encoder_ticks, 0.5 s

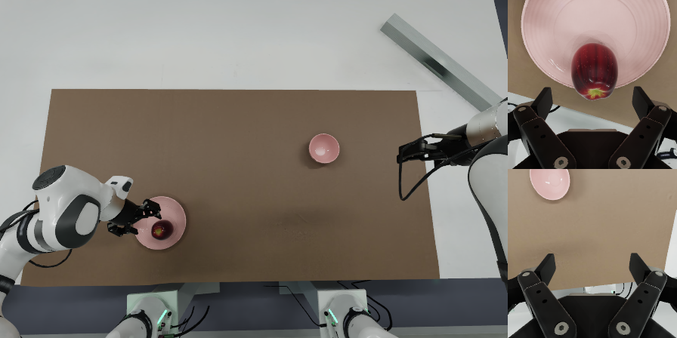R joints -7 2 5 -86 -1 84 7, 547 -414 374, -5 -1 -100, -13 -99 1, 88. L joints 1 -8 -6 -134 -15 105 -28, 379 339 112, -37 -24 -90, 55 -84 -1, 88. Camera 444 -6 887, 16 -2 -99, 0 -100 2
1972,2067,2110,1072,2038,3009,2126,88,2056,1960,1983,519,1875,3240,1728,88

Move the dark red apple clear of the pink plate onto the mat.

1972,2067,2110,1072,2038,3009,2126,88,2054,1940,1982,503,1870,3247,1720,88
